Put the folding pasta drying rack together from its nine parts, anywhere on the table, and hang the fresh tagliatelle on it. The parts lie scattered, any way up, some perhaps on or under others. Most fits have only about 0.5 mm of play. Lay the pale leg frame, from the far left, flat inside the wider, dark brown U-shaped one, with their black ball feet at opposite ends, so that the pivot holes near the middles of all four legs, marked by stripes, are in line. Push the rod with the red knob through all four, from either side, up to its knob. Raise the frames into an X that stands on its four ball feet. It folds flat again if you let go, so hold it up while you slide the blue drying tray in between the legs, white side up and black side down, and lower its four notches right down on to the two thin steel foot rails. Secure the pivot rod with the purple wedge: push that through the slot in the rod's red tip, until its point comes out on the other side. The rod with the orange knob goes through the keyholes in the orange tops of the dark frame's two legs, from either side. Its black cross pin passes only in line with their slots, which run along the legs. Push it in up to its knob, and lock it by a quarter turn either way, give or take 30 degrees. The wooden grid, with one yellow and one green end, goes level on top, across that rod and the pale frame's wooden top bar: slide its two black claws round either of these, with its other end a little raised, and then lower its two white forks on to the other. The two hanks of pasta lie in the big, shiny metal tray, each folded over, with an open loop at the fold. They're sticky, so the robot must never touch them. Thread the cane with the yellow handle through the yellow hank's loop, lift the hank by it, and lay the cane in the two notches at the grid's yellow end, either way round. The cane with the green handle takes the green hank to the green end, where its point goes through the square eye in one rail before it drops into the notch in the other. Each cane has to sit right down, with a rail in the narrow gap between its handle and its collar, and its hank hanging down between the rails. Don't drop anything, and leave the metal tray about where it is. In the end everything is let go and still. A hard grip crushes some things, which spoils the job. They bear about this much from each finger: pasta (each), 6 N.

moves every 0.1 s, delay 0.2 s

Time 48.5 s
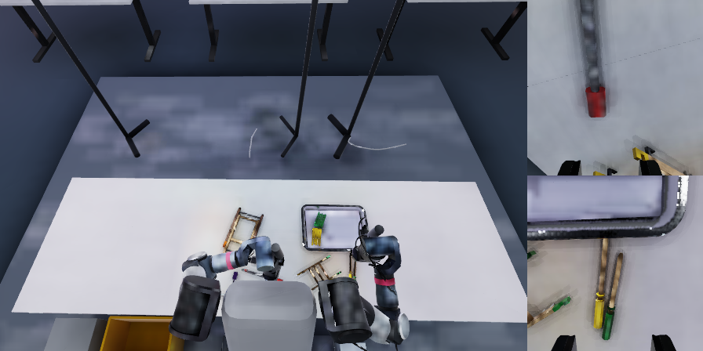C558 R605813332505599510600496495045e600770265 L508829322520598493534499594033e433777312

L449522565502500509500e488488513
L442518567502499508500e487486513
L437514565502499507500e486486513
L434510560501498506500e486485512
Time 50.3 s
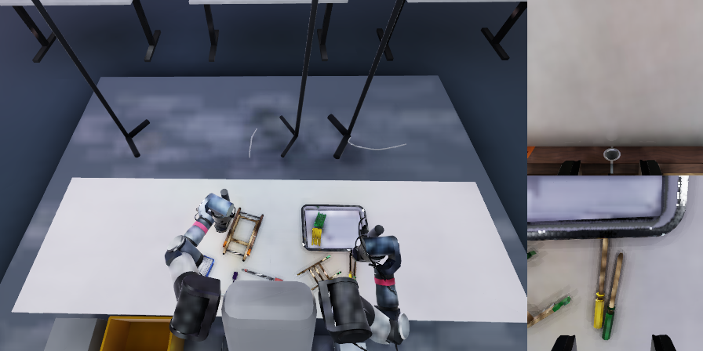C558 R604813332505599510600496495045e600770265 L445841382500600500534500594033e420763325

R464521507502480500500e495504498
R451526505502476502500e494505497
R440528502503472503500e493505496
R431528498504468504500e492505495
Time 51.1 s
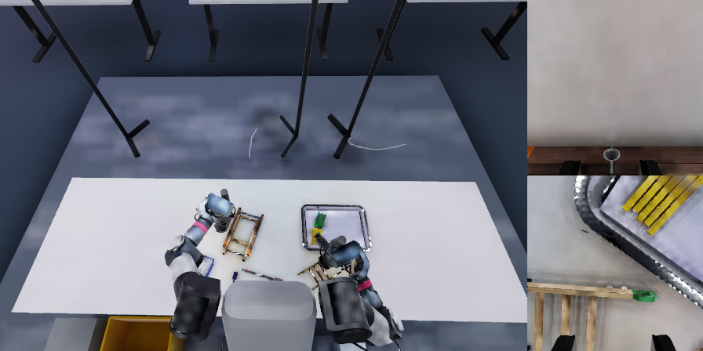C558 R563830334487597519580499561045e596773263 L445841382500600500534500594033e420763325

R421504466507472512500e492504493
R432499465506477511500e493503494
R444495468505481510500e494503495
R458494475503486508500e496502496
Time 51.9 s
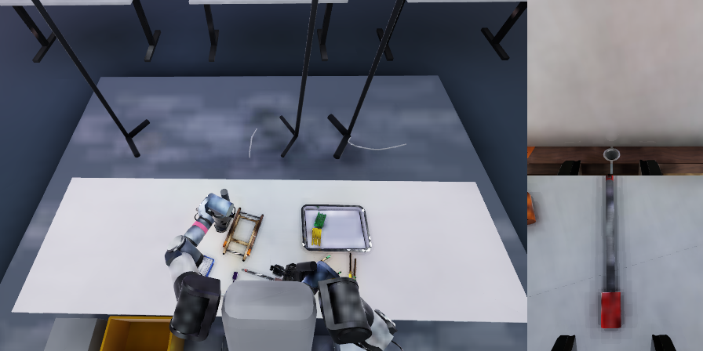C558 R515832314453587515531500595045e591775258 L445841382500600500534500594033e420763325

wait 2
R498506500500500500493 L501503500
R497512500500500500493 L501506499
R496514500 L502508499
R496513500 L503508499
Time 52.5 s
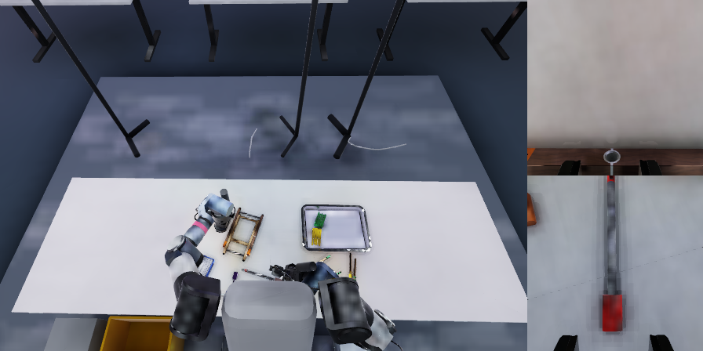C558 R514834314452587515531500595041e590776258 L445841382500600500533500594033e420763325

R497512500 L502507499
R497511500 L502506499
R497510501 L502506499
R498509501 L503506499
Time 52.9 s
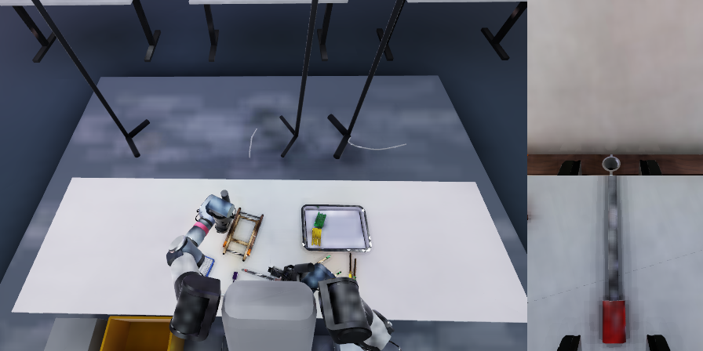C558 R513839314452587515531500595039e589777258 L445844382500600500533500594033e421764325

R498508500 L502506499
R498507500 L502506499
R498507500 L502505499
R498506501 L502505499
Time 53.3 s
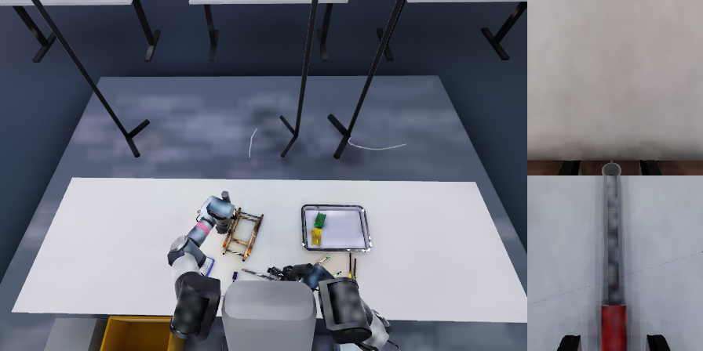C558 R512843314453587515531500595039e587778258 L446846382500600500533500594033e422764325

R498505500 L502504500
R499505500 L502504500
R499505500 L502503500
R499504500 L502502499
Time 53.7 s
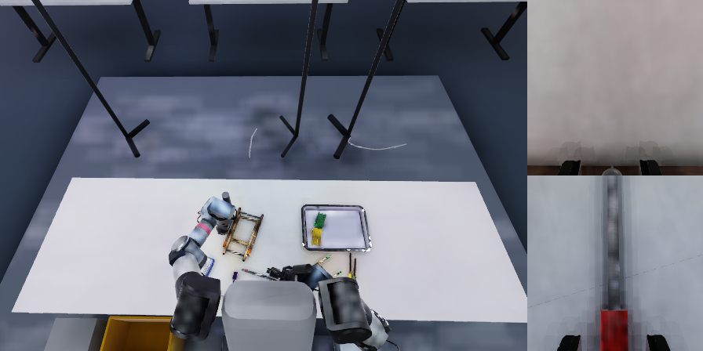C558 R512845314452587515531500595039e587778259 L446848382500600500533500594033e423765325

R499503501 L502502499
R499504501 L502502499
R499503500 L502502499
R499503500 L502501499
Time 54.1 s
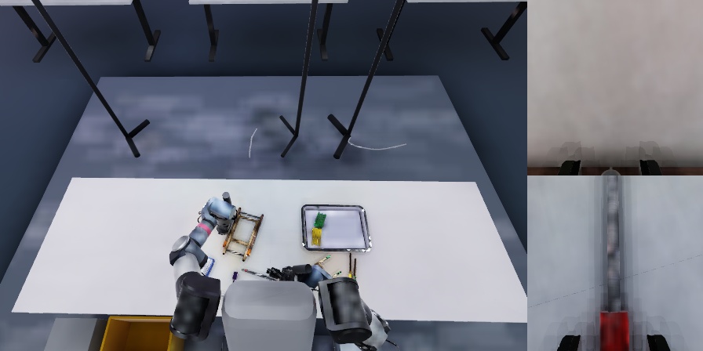C558 R512846314453587515531500595039e586778259 L447848382500600500533500594033e424765325

R499503500 L502502499
R499503500 L501502499
R499502500 L502501499
R499503501
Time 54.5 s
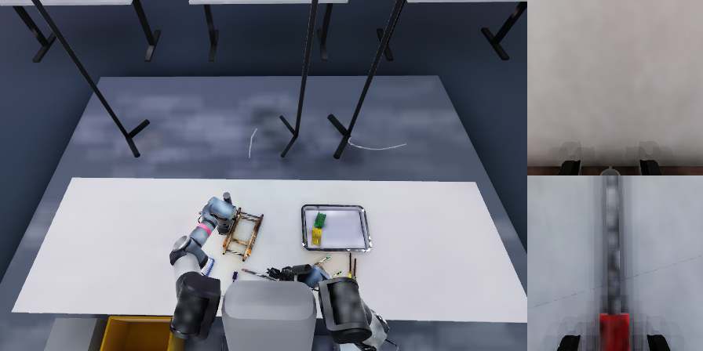C558 R511847314452587515531500595039e586779259 L447849381500600500534500594033e424765325

R499503501
R499503500 L501501499
R499502500 L501502499
R499502500 L501502499
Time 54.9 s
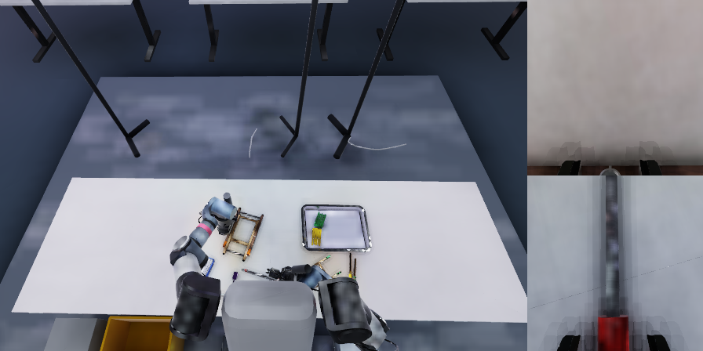C558 R511849314453587515531500595039e585779259 L448849381500600500534500594033e424765325

R499502500 L501501500
R499502500
hold
hold
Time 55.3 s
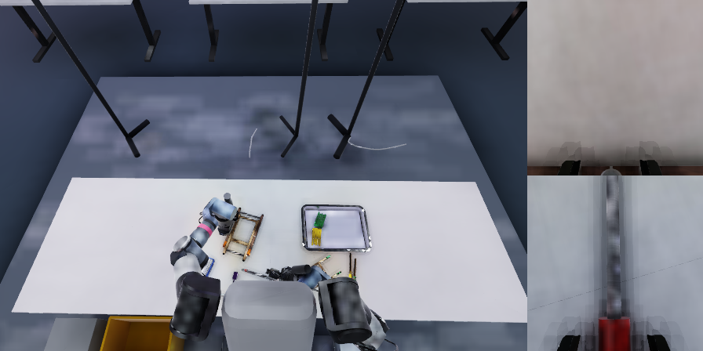C558 R511849314452587515531500595039e585779259 L448849381500600500534500594033e424765324

hold
R500500500501499500461
R500500500500499500461
R500500500500500500477
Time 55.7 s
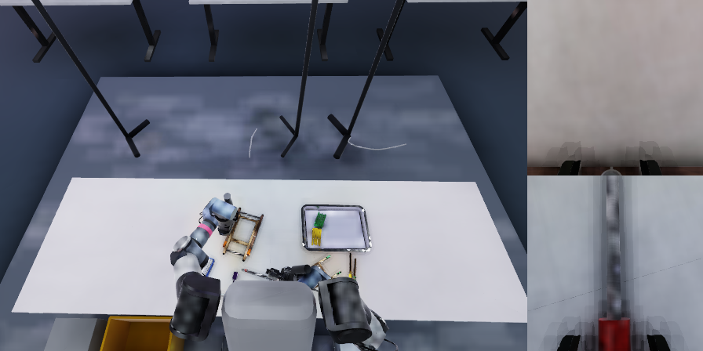C558 R511849314452587515531500595031e585779259 L448849381500600500534500594033e425765324

R500500500500500500479
R500500500500500500479
R500500500500500500479
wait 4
R500485500
R500470500
R500457503
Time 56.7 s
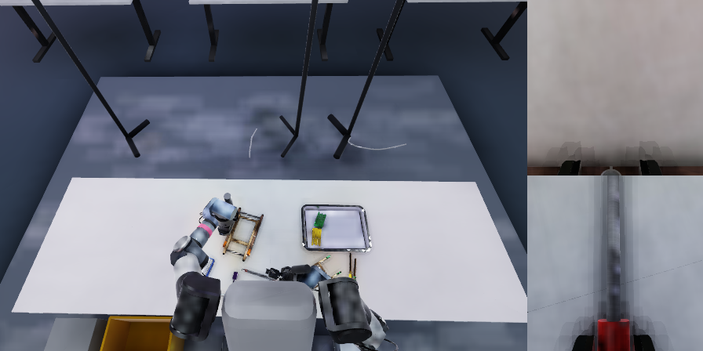C558 R510848314452587515530500595022e585779260 L448849381500600500534500594033e425765325

R501452504
R500450510
R500450515
R500451521
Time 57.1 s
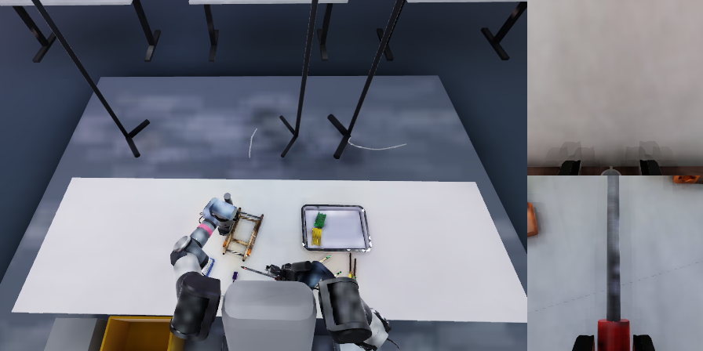C558 R511831314453587514530501595022e587778261 L448849381500600500534500594033e425765325

R500452523
R499452524
R499452524
R499451524e501490559
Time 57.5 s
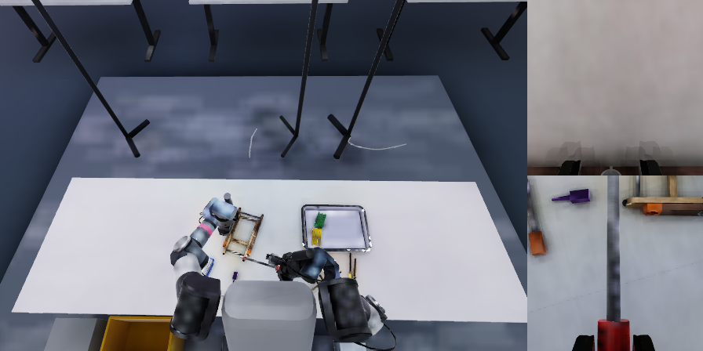C558 R511811322453587514530501595022e586780274 L448849381500600500534500594033e425765325

R499451524e504482563
R501472516
R500491507
hold
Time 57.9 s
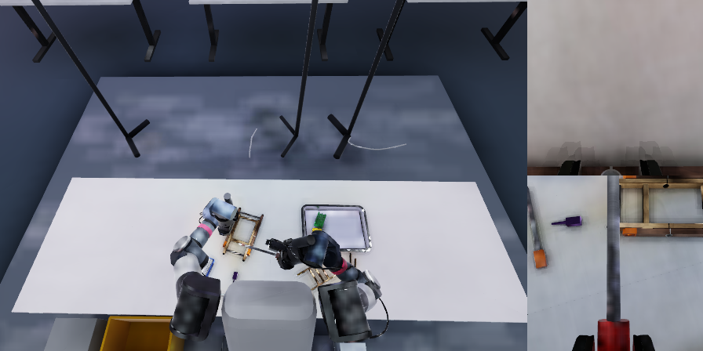C558 R511793330452587514530501595022e585777294 L448849381500600500534500594033e425765325

hold
R499502501e501500499
R497510505498499501490e503499498
R496520511497498502490e506498496
R497531516496498503490e509497494
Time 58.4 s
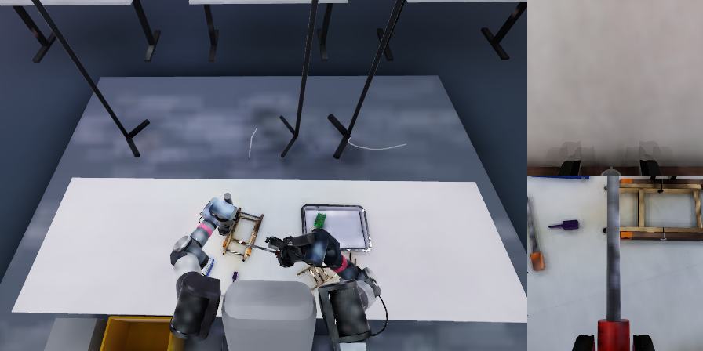C558 R510793332452586515530500595022e586776296 L448849381500600500534500594033e425765325

R500541519496498503490e510497493
R507550522496500502490e511496492
R515556523498502501490e512496492
R523559523500503500490e512495491
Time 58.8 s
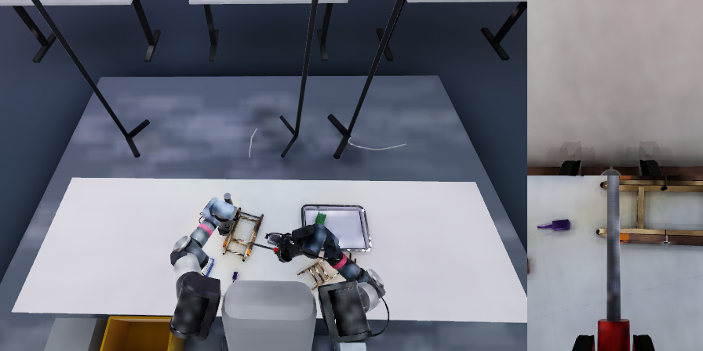C558 R509807339447585510526506596022e589775294 L448849381500600500534500594033e425765325

R531560520501504499490e511495492
R536556516502504497490e510495493
R537548512502504496490e508496494
R531536508502503496490e506497496
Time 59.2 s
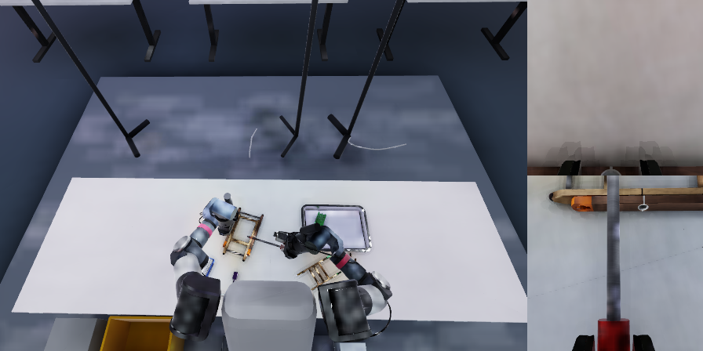C558 R520830349448584513530504595022e594773291 L448849381500600500534500594033e425765325

R520522504501502497490e504498498
R507509501e501499499
hold
hold
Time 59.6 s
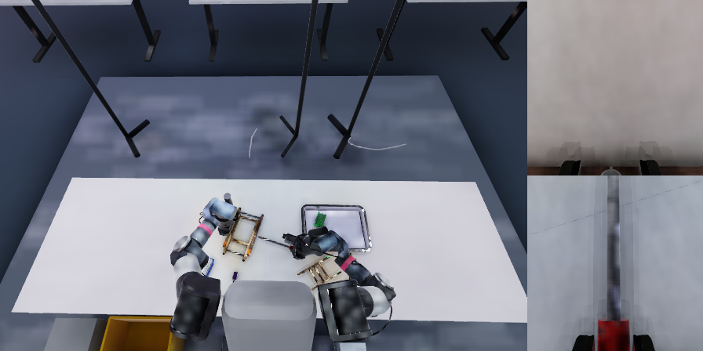C558 R530844352453586517534500594022e596772289 L448849381500600500534500594033e425765325

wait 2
R498503501
R497507501
R496508502500499501490
R496508502
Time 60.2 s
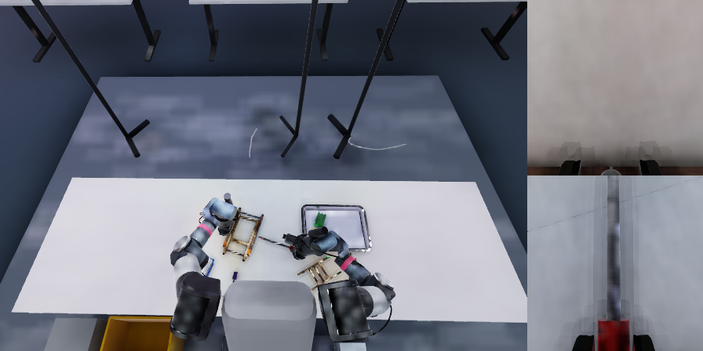C558 R530845352453586517534501594022e595772290 L448849381500600500534500594033e425765325

R494507503
R492506503
R492503504
R491500503
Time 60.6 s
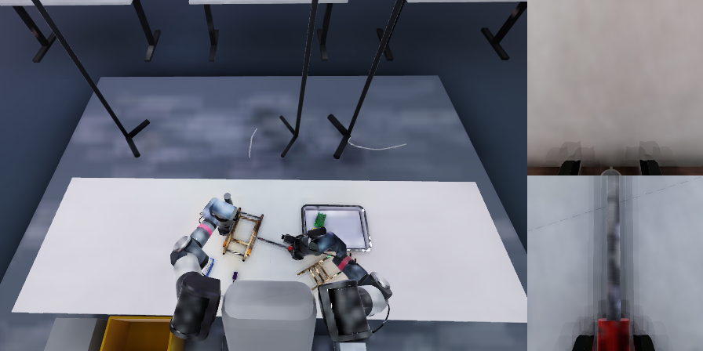C558 R528848353452586516533501594022e593773291 L448849381500600500534500594033e425765325

R490499503
R490500503
R491500504
R490500504
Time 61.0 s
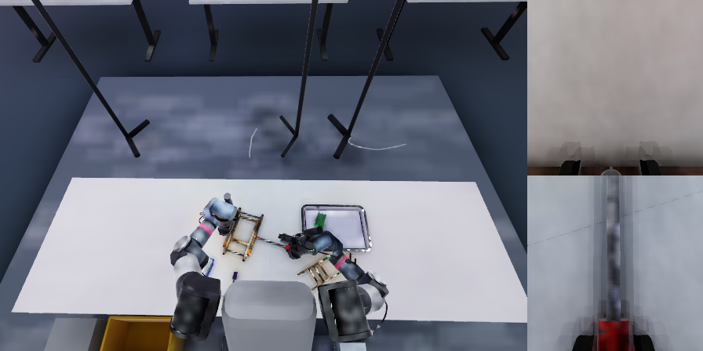C558 R525848354452586516533501594022e590775292 L448849381500600500534500594033e425765325

R490500503
R490499503
R491499503
R491500504
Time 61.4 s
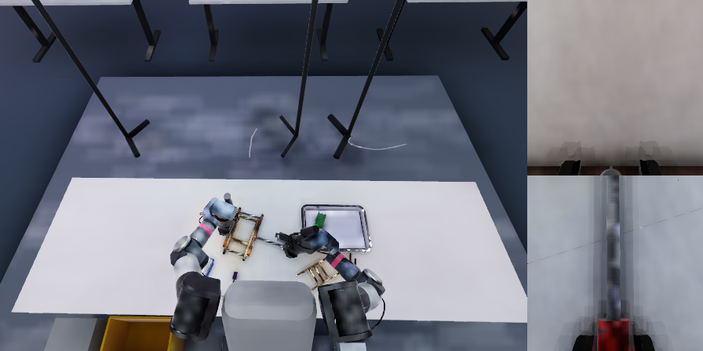C558 R521848355452586516533501594022e588776294 L448849381500600500534500594033e425765325

R490500504
R490499504
R490499503
R490500503
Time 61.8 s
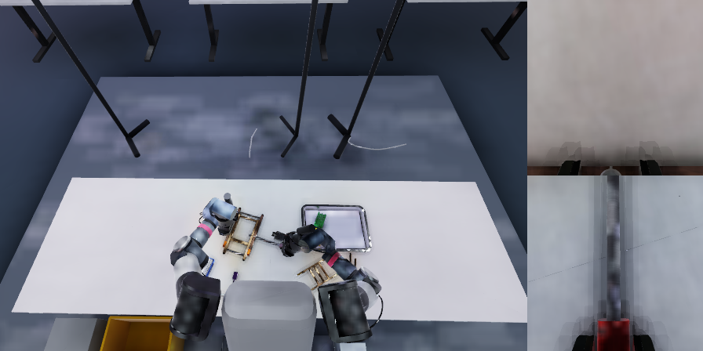C558 R517848357452586516533501594022e585777296 L448849381500600500534500594033e425765325

R490500503
R491499504
R491499504
R490500503
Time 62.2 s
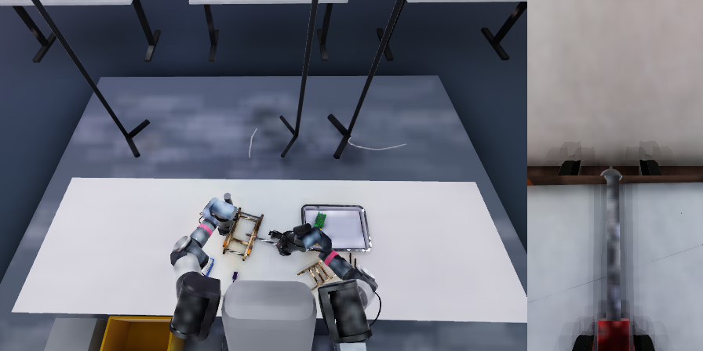C558 R513848358452586516533501594022e582777297 L448849381500600500534500594033e425765325

R490500503
R490499503
R490499504
R490499504
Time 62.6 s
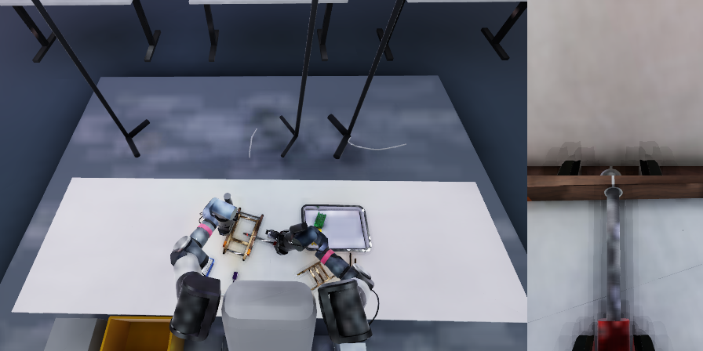C558 R510848359452586516533501594022e579778299 L448849381500600500534500594033e425765325

R491499503
R491500503
R490500504
R490499504
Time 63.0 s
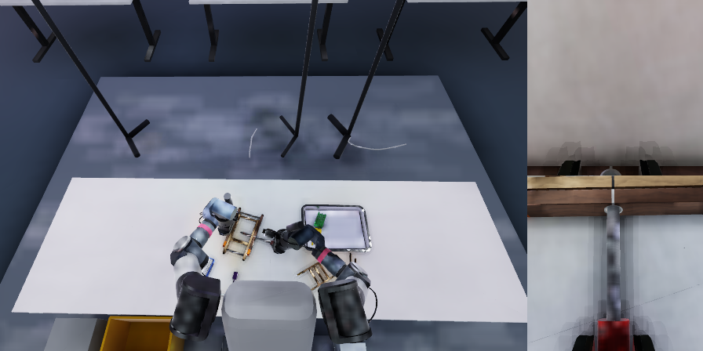C558 R506848360452586516533501594022e576778301 L448849381500600500534500594033e425765325

R490499503
R490499503
R490499504
R490499504
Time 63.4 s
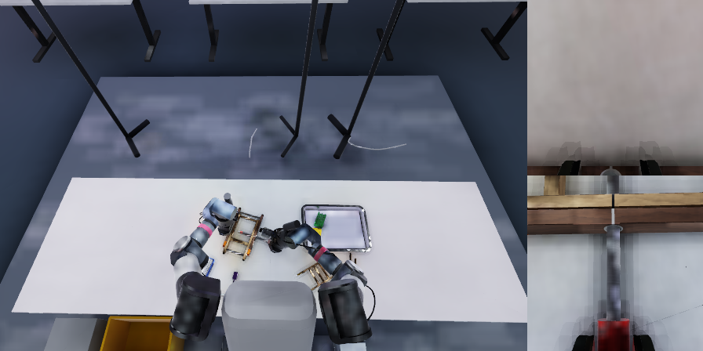C558 R502848362452586516533501594022e573779303 L448849381500600500534500594033e425765325

R490499503
R490499503
R490500504
R490500504
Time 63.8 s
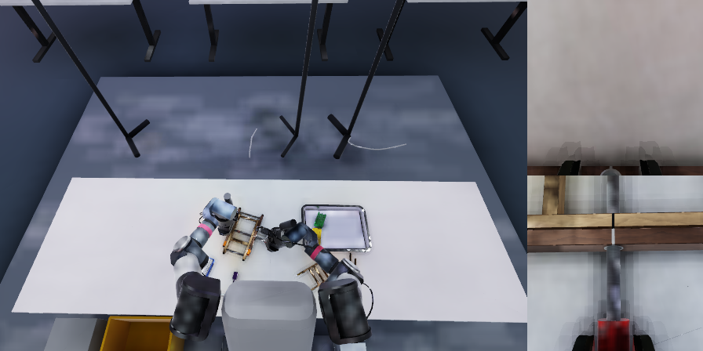C558 R499848363452586516533501594022e570779304 L448849381500600500534500594033e425765325

R490499504
R490499503
R490499503
R490499504
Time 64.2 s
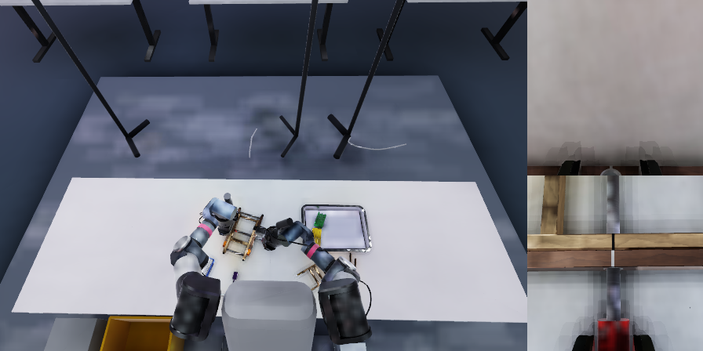C558 R495848364452586516533501594022e567778306 L448849381500600500534500594033e425765325

R494499503
R494499502
R493499503e498496508
R493499503e498495508
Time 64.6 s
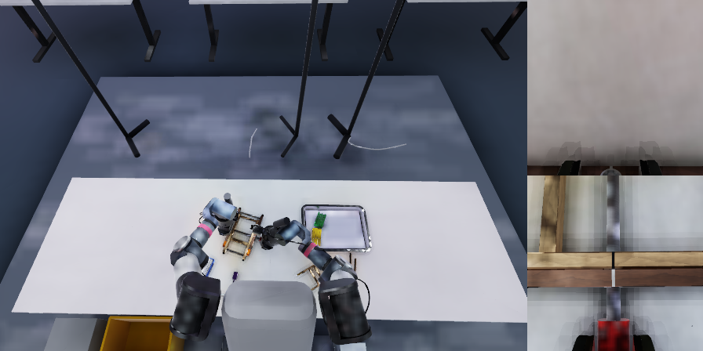C558 R492848365452586516533501594022e564778308 L448849381500600500534500594033e425765325

R495499503
R495499502
R494499502
R495499502
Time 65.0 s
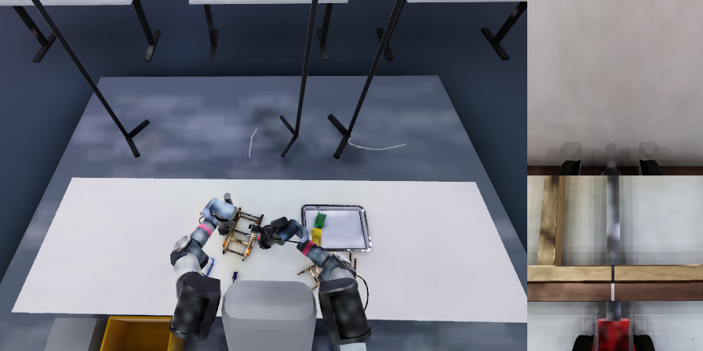C558 R490848366452586516533501594022e563777310 L448849381500600500534500594033e425765325

R495499502
R495499502
R496499502e500495507
R496499502e501495508
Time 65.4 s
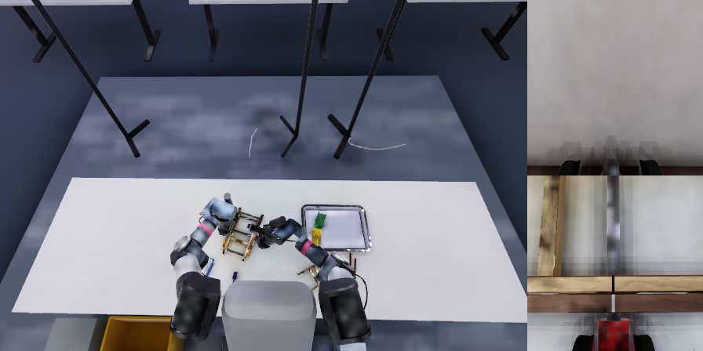C558 R488848367452586516533501594022e562777311 L448849381500600500534500594033e425765325

R497499502
R497499501
R498499501
R497499501
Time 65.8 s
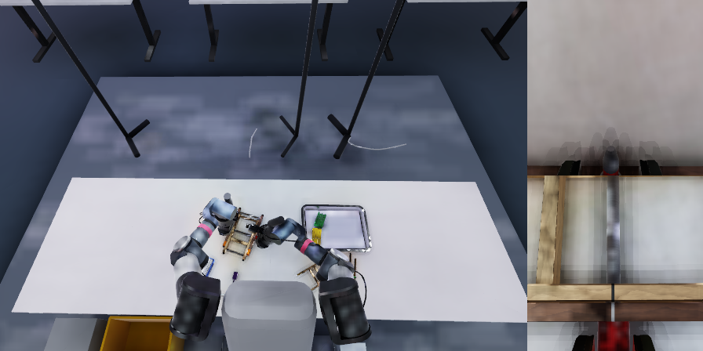C558 R487848367452586516533501594022e561776313 L448849381500600500534500594033e425765325

R496499502
R496499502
R496499501
R495499501e500495506
